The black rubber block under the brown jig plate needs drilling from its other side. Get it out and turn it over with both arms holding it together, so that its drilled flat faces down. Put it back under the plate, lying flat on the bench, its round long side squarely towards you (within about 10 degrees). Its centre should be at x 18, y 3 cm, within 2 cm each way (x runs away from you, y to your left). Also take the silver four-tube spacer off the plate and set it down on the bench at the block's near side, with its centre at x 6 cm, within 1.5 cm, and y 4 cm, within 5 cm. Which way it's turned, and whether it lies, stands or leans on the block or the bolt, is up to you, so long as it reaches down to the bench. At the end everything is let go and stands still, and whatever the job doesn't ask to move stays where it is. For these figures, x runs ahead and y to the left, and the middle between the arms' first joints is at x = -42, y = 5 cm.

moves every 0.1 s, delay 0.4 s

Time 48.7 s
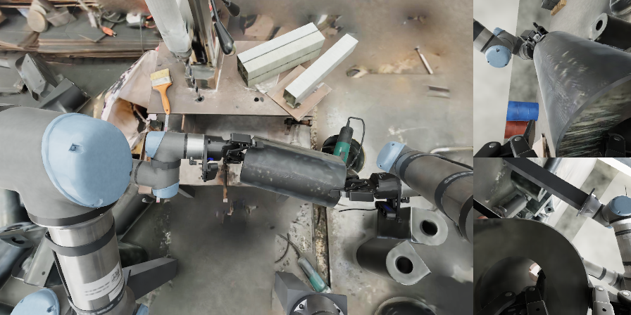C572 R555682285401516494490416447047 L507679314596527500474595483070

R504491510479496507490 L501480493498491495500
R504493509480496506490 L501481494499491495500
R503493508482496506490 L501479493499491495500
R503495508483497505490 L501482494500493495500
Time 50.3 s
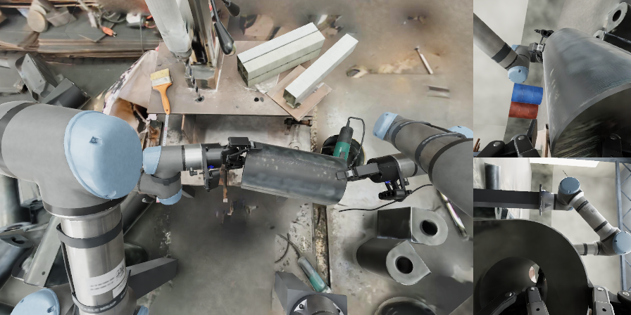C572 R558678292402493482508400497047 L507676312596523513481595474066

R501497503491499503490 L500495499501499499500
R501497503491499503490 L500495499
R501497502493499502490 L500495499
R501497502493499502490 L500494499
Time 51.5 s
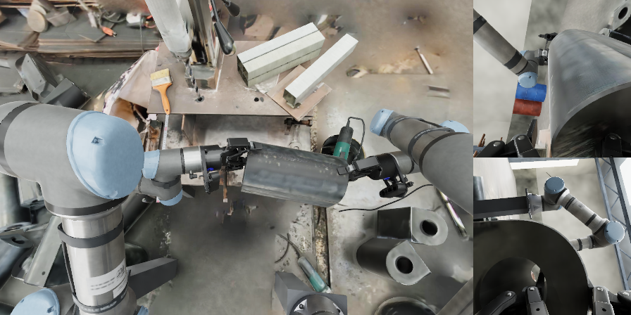C572 R559678295403486481512402514046 L507674311597521516484595474065

R500497499 L501497500
R500497499 L501497500
R500497499 L501497500
R500497499 L501497500
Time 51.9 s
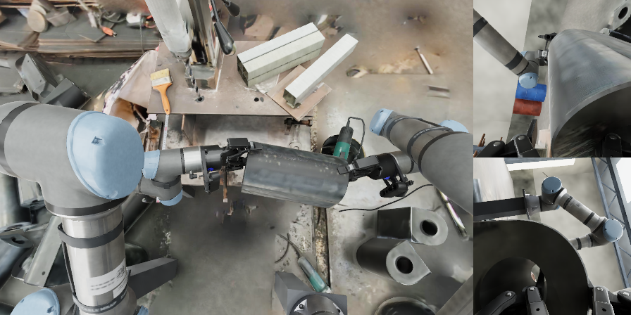C572 R559678295403485481512402517046 L507674311596521516484595474065

R500497499 L501497500
R500497499 L501497500
R500497499 L501497499
R500496499 L500497499501499498490
R500496499 L499497499502499498490
R501494500497499502490 L499496499501499497460
R501493501495499503490 L498495499500498497460
R501492502492499504490 L499493500498498498460
R502491503491498504490 L496493500496498500460
R500492504488497505490 L496490501492498501460
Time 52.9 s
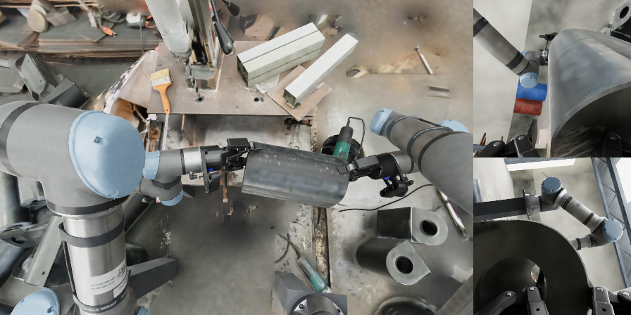C572 R559678295403485481512402517046 L507674311597520517485595474062

R499492506486497506490 L495488503490498503460
R498493507484497506490 L495488505487497505460
R496493508484497507490 L495488507486497506490
R495494507486497506490 L496490506488497505490
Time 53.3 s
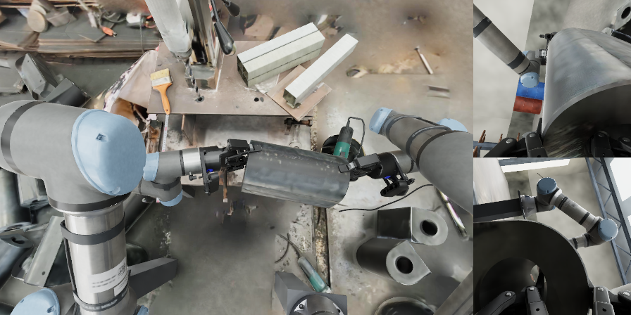C572 R559677296404482481514403521047 L506674311596520518486595472048

R494495508486497506490 L496491506488497505490
R494495507487497506490 L497491506489498504490
R494495507487497506490 L497491505489498504490
R496495505489497505490 L498492504492498503490
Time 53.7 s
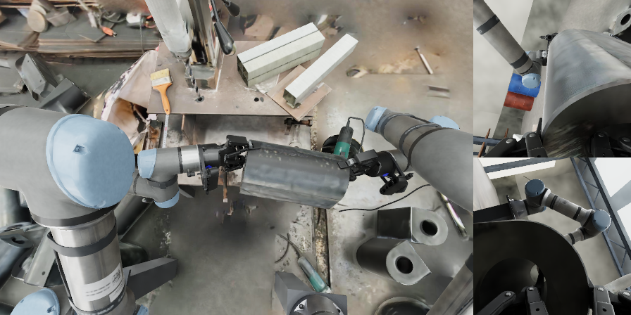C572 R559676298405475482518407533047 L505672312595525517483591461048

R496495505490497504514 L498492503492498503490
R497495504490497503500 L498492503493498503490
R498494504490496503500 L497491503493499503490
R499494504490496503500 L497491503493499503490
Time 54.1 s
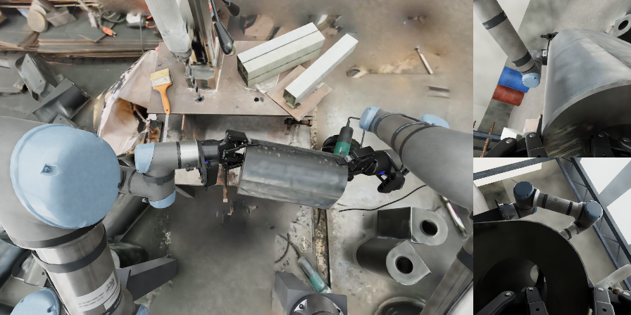C572 R558675300406469483521412542047 L504671313594531517480585451048

R500495503492497502496 L497492503494499503490
R501494503493496501489 L497492504495499502490
R500494502493495500489 L498491504494498503490
R499493502494495499492 L499491504495498502490
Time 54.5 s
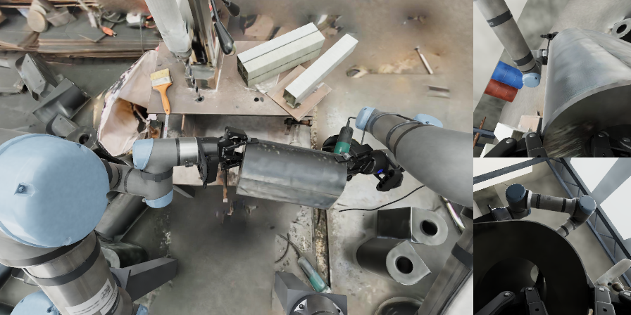C572 R557675301407466484523416548048 L503670314592535516479581446048

R498493502495495498500 L500492503495498502490
R498493502496496498506 L501493502496499501490
R498493502497496498505 L501493502497499501490
R498493501498496497505 L501493502
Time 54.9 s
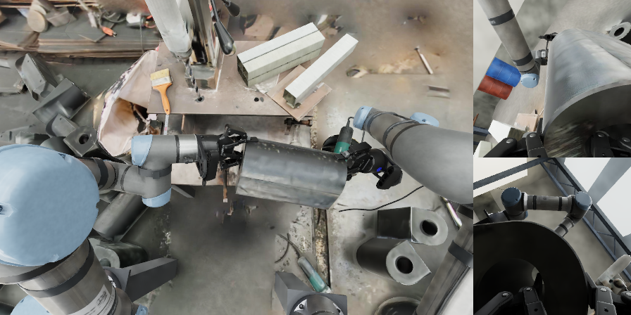C572 R557675302408464483522419555051 L503669314591538515477577441048

R498493501498497497505 L501494502498499501490
R499493501499497497505 L501493501
R499493501499497497505 L501494501
R499494500499497497505 L501494501499500500490
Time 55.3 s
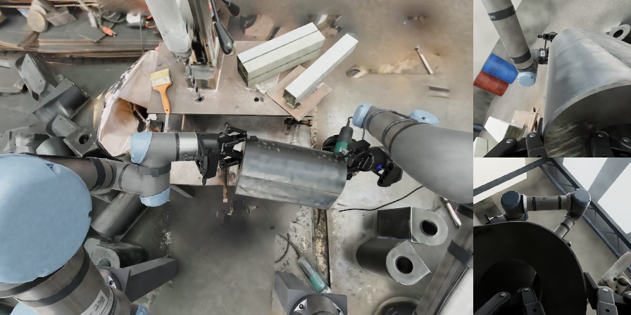C572 R556674302408465481518421559055 L503669315590540514477574437048

R499494500499497497500 L501494501
R500493500499497498500 L501494502
R500492500 L501494502
R500493500 L502494501
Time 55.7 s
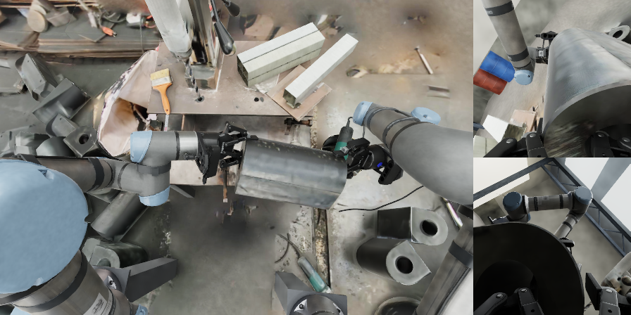C572 R556674303408467480515421560060 L503668315590541514476573436047

R501494499 L503495501
R501494499 L503495501
R501495499 L502495501
R500500500 L500500500500500500490
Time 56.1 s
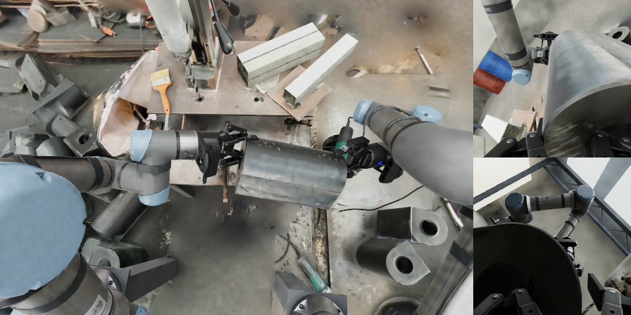C572 R555674303407469478512421561064 L503668315590542514476572435047

hold
R501504500 L501504498
R500506500 L502509496
R499509500 L503507496
R498512499 L504510495
R498515499 L505511493
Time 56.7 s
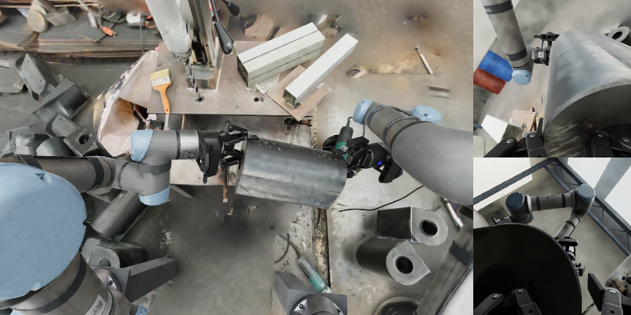C572 R555675303407469478512421561064 L503668315590542514476572435047

R500516499 L504508494
R503516498 L499505496
R506517498 L493502497
R508517498 L492499498
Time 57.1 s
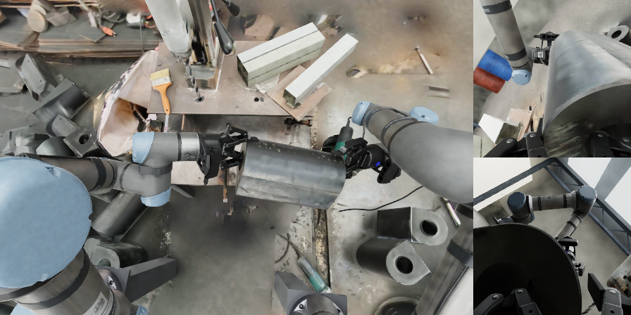C572 R555677303408469478512421561064 L503671314590542514476572435047

R506516498 L493498501
R502515497 L497496501
R497513498 L501493502
R496509498 L501491503
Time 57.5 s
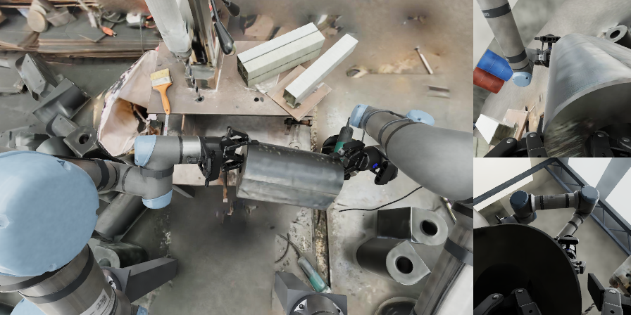C572 R555681303408469478512421561064 L504673313590542513476572435047

R496506499 L501491503
R498502499 L501492503
R498501499 L501492503
L501493503
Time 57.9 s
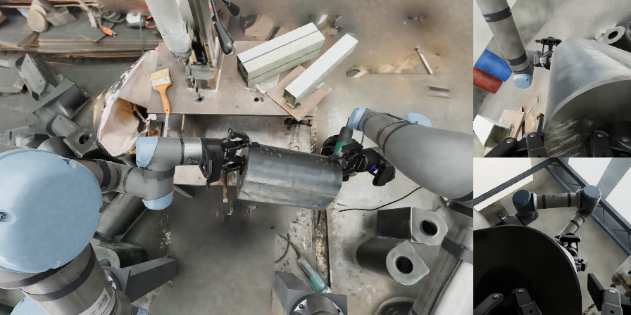C572 R556685303408469478512421561064 L504675312589543513475571434047

L501493502
L501493502
L501493502
R500499500 L501491502
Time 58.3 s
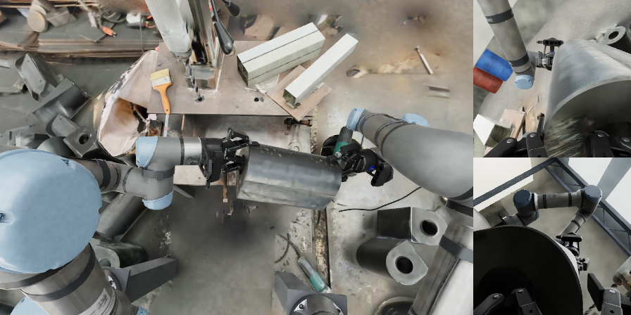C572 R555686303408469477512421561064 L504674312589543513476571434047

R500497500 L502490502
R500493501501500502500 L502487502
R501490501501499503500 L503484502
R501485501502498505500 L503480502
R502480501501497507500 L503476502
R502477501501496508500 L503473502
R501475502501496508500 L504467502
R498473504499497505500 L501469504498500498490
R496467505498497503500 L498473508496499498490
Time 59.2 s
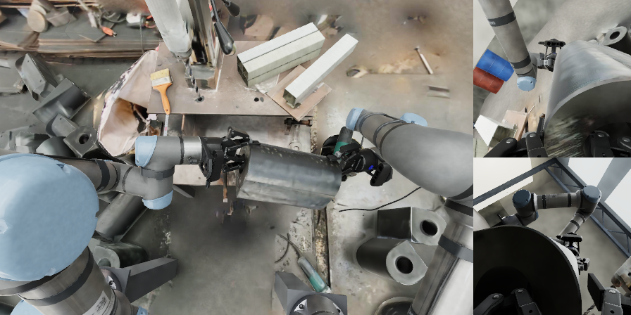C572 R555685303408467477513421560064 L504673312589543513476571434047

R492468506498499499500 L494475510492499498490
R489472506499500494500 L491478512490498498490
R486476505502501492500 L488485513487498498490
R485480505505502490500 L487490513486498499490
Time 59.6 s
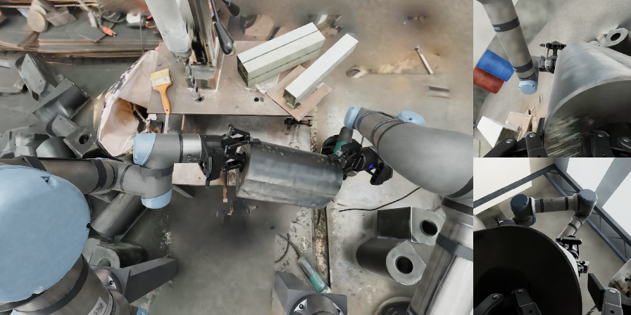C572 R555683303410464475515421559064 L504669313589543513476571434048

R483481504507503489505 L486493514486497500490
R483484505508504489505 L485494514483496501490
R500500500500500500505 L500500500500500500490
R500500500500500500505 L500500500500500500490
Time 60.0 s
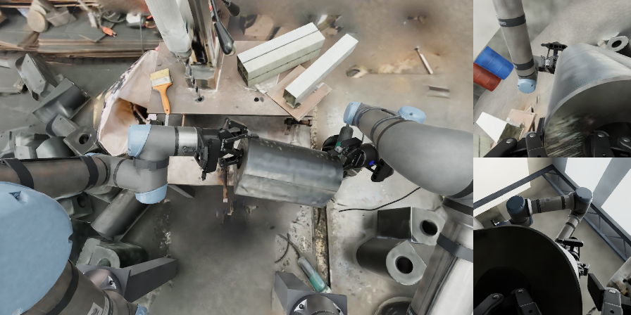C572 R553678304410465475514421560064 L503665315590543511477566428048

R497501500 L507496500505500499490
R494503501 L508495500505500499490
R494503501 L511494496504500499490
R497507502 L509494496
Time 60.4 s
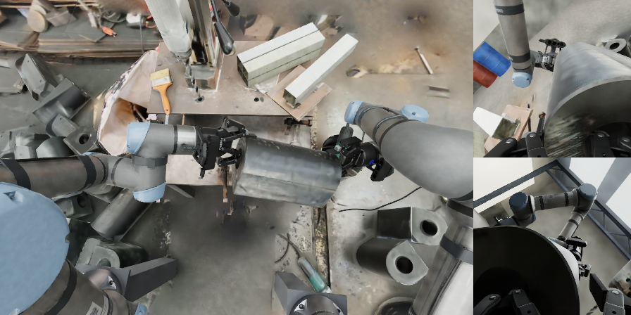C572 R552678304408468475512420559069 L502667315589545510477562425048

R501509502 L502494496
R504511502 L501494496
R503514502 L505492494
R500515501 L506491496
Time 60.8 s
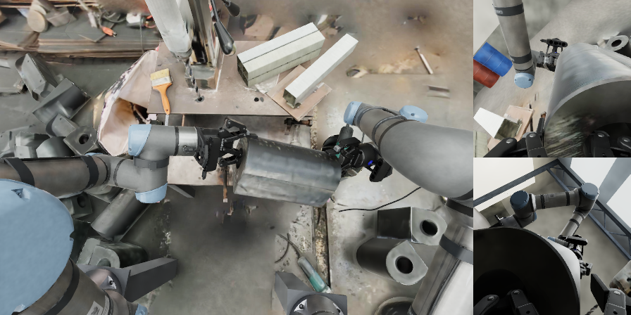C572 R551679304408469476512420558070 L502667315589544511477564427048

R496514500 L511489497
R492513501 L511487497
R491510501 L514485496
R494511502 L516486494
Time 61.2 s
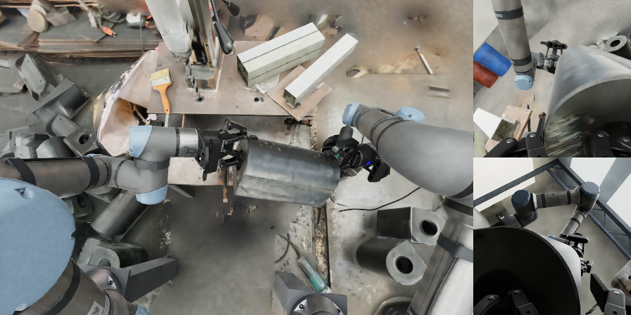C572 R551682305408469476512420559070 L502667314589545511477564427047

R496508502 L515486494
R497507502 L515486494
R498505502 L511488495
R498503502 L510489496
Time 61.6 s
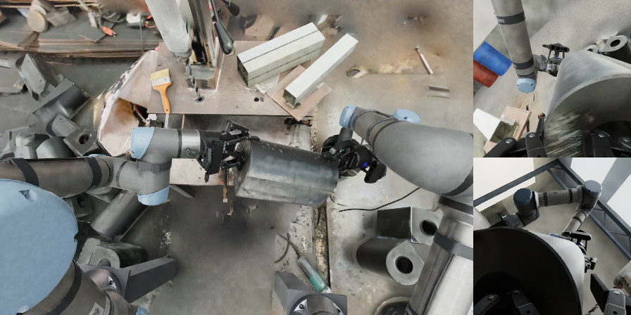C572 R550686305408468475512420559070 L504668314589545511477564427048

R499502502 L511488496
L510489497
L506492498
L504494499
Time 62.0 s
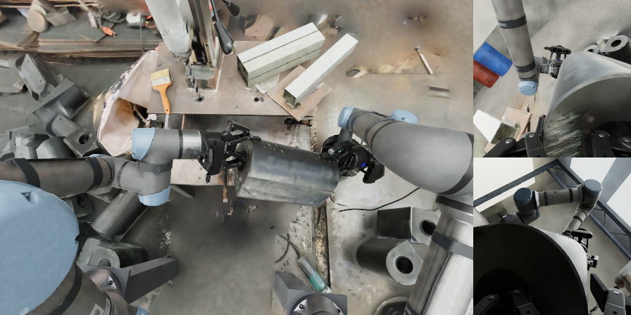C572 R550687305408468475512420559069 L505667313589545512477564427049

R499499502 L503495499
R499499502 L502495500
R499499502 L502495500
R501499502 L502496500501500501490
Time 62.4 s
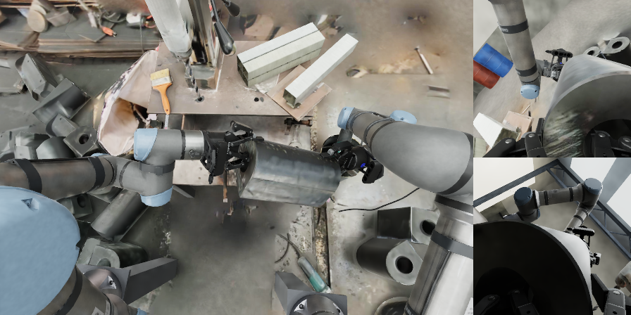C572 R550688305408468475512420559070 L507665312589544512477565427049

R502500502 L501496500501500503490
R504501502 L501496500501500504490
R505501501 L501496500502500505490
R506502501 L501496501502500505490
R506501501 L501496501502500504490
R506501500503502498505 L501496501502500504490
R505500500505503496505 L501497501502499504490
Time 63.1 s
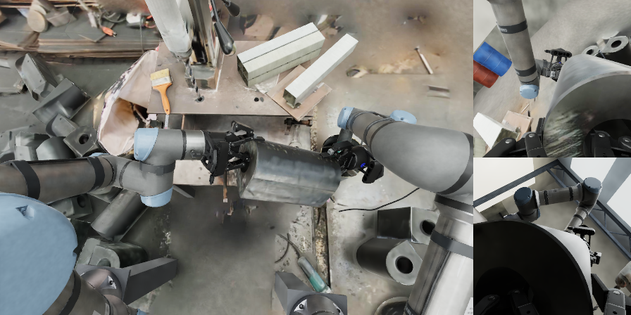C572 R550688305408468475512420559070 L507665312588546512476564427049

R504499499507503495505 L501497501502499504490
R503497499508504494507 L501497501502499505490
R502496499509505494500 L501497502502499505490
R502496499509505494500 L501497501502500505490
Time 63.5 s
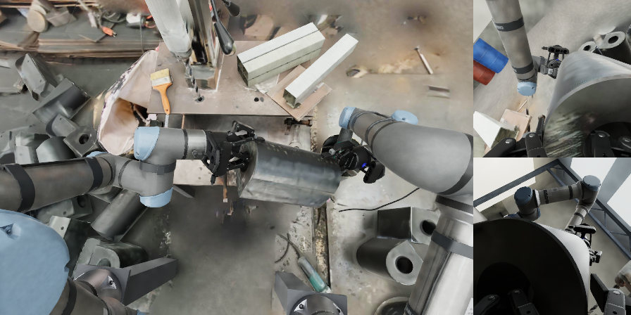C572 R551689305408469476512420558069 L507665312586549512474564428049

R502496499509505494505 L500497501502500505490
R502496499509505494500 L500497501502500505490
R501496500509504494500 L500497501502499504490
R501496500509505494505 L501496501502499505490
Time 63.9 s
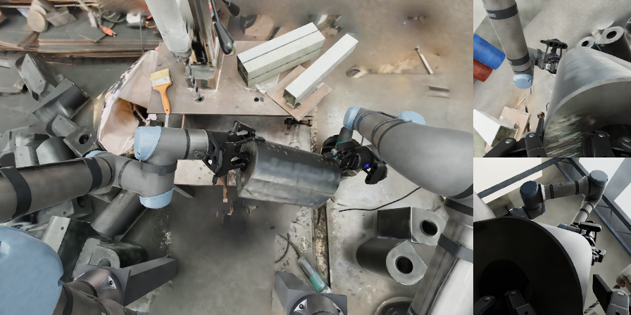C572 R552689305406474477510416553075 L507665312584553514472564428049

R501496500510505493500 L501496501502499505490
R501496500509505494500 L501496501502499505490
R502495500508505494500 L501496501502499505490
R502496500508504495500 L500496501502499506490
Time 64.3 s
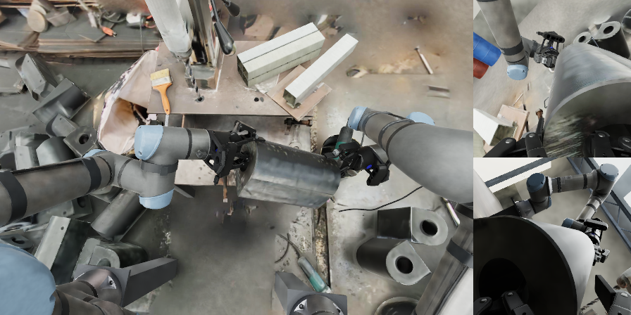C572 R552688304404481479508412546079 L507666312581556515469563429049

R502496500506503496500 L501496501502500504490
R500500500500500500500 L500500500500500500490
L500500500500500500490
R500501500 L503496498
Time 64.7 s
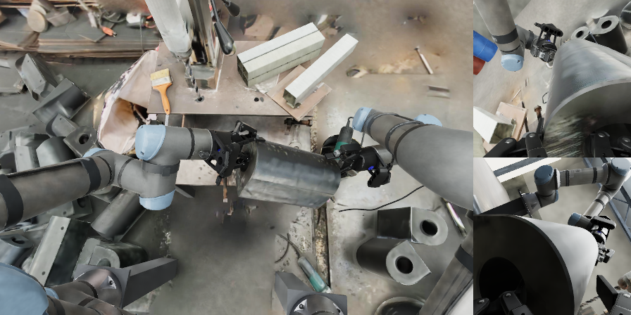C572 R552688304403487481505408540082 L506666312578560516467562429048

L502496498
L502496498
L500496498
L499497498
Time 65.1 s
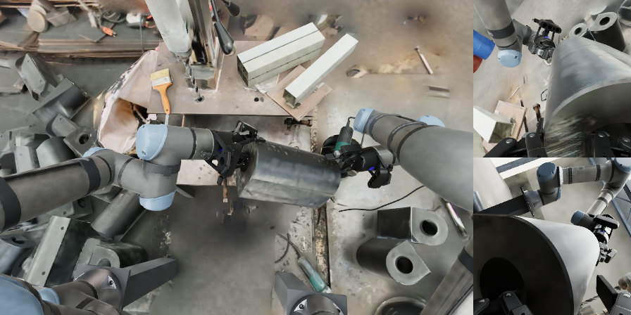C572 R552688304402488482504408538081 L506666312577562516465562429048

L499497499
L502493498
L506490496
L509486495
